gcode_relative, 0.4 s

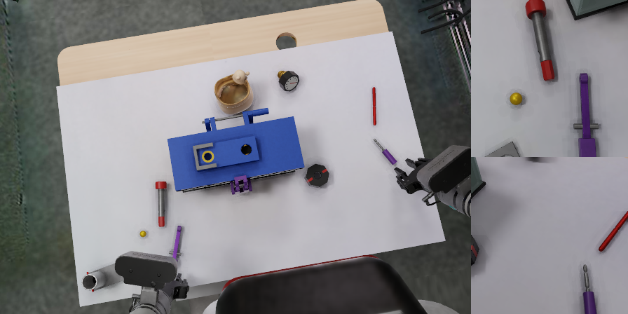R 236 -353 40, 46 17 -87, 47 -88 8, 26. L 97 181 44, 23 -8 -97, -32 -95 1, 30. Camera 155 35 984, 18 -3 -98, -17 -98 0

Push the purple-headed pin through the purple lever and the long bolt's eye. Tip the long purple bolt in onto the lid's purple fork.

T1 G91 G1 X11.7 Y6.8 Z-12.1 A0.0 B-0.3 C0.0 S25.1
T2 G91 G1 X9.7 Y-2.0 Z-15.1 A0.0 B0.1 C0.0 S29.4
